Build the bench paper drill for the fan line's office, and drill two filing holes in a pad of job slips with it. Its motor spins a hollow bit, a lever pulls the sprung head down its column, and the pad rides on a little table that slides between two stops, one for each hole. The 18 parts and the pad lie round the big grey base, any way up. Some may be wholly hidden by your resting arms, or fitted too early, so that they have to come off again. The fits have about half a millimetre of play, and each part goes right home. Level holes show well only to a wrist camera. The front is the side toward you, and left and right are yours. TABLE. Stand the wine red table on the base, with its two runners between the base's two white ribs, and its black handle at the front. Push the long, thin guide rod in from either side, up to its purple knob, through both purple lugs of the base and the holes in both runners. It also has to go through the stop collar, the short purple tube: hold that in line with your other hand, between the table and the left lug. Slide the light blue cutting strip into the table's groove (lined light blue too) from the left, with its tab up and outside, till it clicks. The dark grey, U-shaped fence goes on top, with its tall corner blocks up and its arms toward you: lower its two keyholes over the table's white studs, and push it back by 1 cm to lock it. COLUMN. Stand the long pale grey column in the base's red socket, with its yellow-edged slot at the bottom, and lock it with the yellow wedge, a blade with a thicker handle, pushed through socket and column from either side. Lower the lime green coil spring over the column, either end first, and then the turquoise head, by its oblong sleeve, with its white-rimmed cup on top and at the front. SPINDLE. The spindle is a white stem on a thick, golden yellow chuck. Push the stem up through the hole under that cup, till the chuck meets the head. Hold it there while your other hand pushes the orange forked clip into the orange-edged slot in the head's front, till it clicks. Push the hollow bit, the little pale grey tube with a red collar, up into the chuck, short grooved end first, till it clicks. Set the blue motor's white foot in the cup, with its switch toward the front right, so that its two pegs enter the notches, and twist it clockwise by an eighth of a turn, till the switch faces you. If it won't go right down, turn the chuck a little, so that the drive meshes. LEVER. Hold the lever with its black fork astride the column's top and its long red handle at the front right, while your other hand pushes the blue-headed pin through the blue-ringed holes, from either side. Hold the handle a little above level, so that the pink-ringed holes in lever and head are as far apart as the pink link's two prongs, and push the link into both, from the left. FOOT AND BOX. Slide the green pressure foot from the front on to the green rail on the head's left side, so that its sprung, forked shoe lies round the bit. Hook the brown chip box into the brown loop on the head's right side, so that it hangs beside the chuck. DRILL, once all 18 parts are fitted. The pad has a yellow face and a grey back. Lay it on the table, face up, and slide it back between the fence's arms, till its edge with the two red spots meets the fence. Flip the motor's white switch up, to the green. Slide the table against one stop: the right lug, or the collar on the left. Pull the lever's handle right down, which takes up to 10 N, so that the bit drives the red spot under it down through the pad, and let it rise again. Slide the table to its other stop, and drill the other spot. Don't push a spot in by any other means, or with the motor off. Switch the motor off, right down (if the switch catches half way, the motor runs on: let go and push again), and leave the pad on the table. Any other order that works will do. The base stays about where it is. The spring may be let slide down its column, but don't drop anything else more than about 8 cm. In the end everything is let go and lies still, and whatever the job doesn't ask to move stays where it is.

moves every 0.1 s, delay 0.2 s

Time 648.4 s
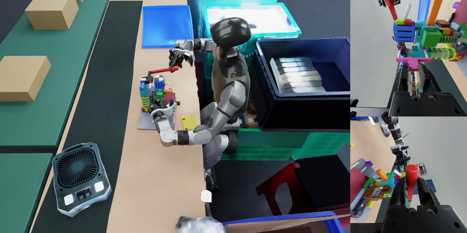C553 R493673447470506405475403502020e545680508 L471686423466501594500600499020e524687371

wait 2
L500500502
L499501503500502500490
L500502504
L500505504
L501506504
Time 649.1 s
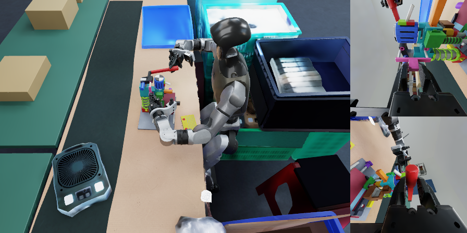C553 R493673447470506405475403502020e545680508 L471685424467499594499600501020e524687371

L501504504
L501504505
L501504505
L501504507
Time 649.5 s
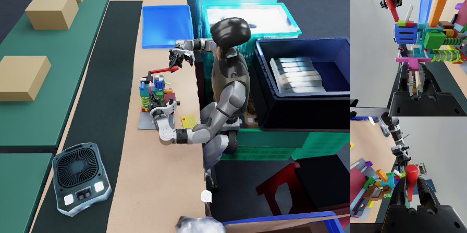C553 R493673447470506405475403502020e545680508 L471685425468500595499600500020e523687372

L501502507
L501500505
L501500502
hold
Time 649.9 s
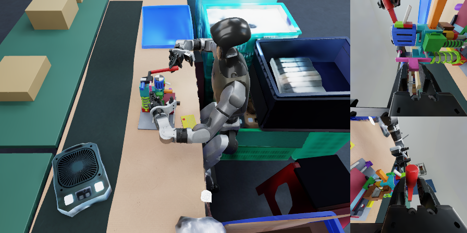C553 R493673447470506405475403502020e545680508 L472686427468501595500600499020e523688373

hold
hold
R500500500500500500514
R500500500500500500511
R499500500500500500509
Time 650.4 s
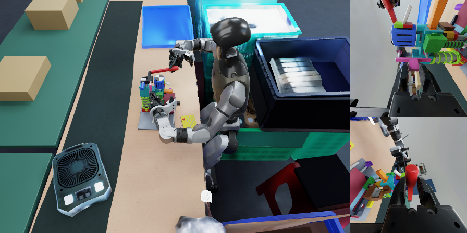C553 R493673447470506405475403502021e545680508 L472686427468501595500600499020e524688373

R498500500
hold
R498501501
R500500505 L500500502
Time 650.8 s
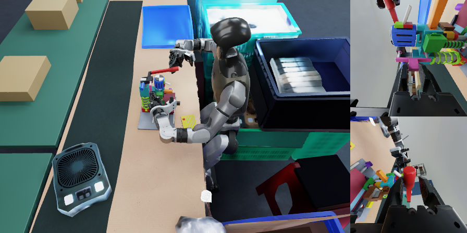C553 R493673447471506405476403502030e545680508 L472686427468501595500600499020e524688373

R502500508 L500501504
R503499511 L500501506
R503497511 L501500506
R502497510 L501500505
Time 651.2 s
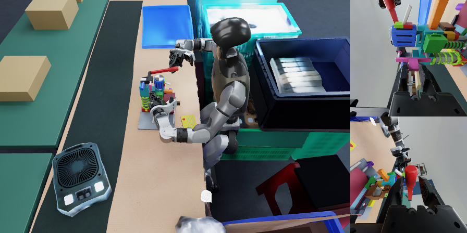C553 R494674449471506405475403502030e545680509 L472686428467500595500600500020e524688373

R502498508 L500500504
R501498508 L500500505
R501498508 L501501506
R501498507 L501500506
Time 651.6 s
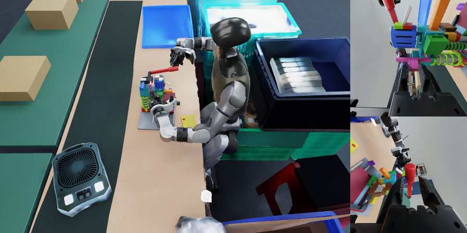C553 R495673452471506405475403502030e547679509 L472686429467501594500600499020e524689373

R501498507 L501500506
R501498507 L501500506
R501498507 L501501507
R502498507 L501500507
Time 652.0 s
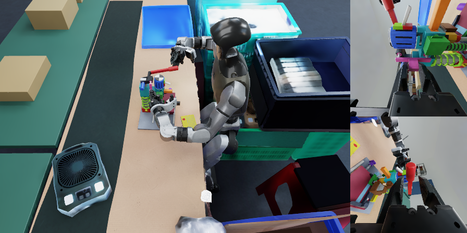C553 R495673454471506405475403502030e548678510 L472686430467501594500600499020e524689374

R501498505 L501501506
R500498503 L501501507
R500499502 L502501508
R500499502 L502501509
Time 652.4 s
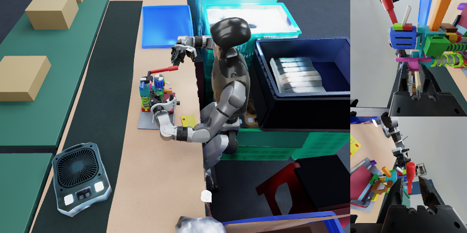C553 R496673455471506405475403502030e548677510 L472686430467501594500600499020e524689374

R500499502 L501501509
R499499502 L502501508
L502501507
L502501506
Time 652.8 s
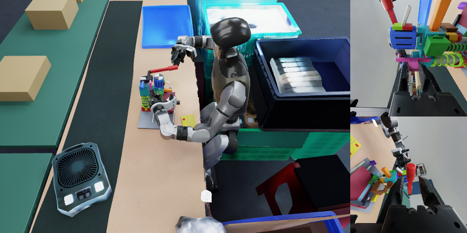C553 R496673456471505405475403502030e548677510 L471686432466501594500600499019e524690375

L502501505
L502501504
L502501504
L501501504
L501501503
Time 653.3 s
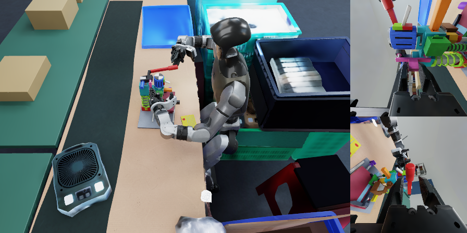C553 R496673456470505405475403502030e548677510 L471686432466501594500600499019e524690375

L501501502
L501501502
hold
hold
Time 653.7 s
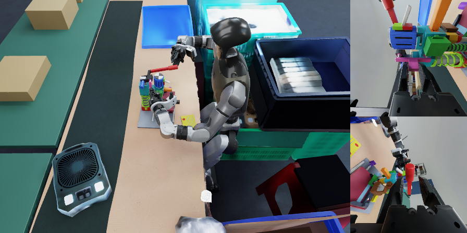C553 R496673456470505405475403502030e547677510 L471686433466501594500600499019e524690375

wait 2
R487503506499503495495
R475506512498506491495
R464510511498508487481
R463513508497508486483
R467513505497507487491
R480512503498504490500
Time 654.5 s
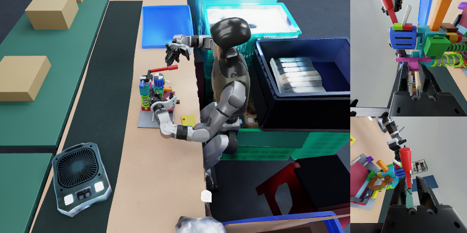C553 R487673459465506407468406506014e543677509 L471686433466501594500600499019e524690375

R484509500499503492491
R485507497499503494491
R484506496498503495500
R486507497499502495500
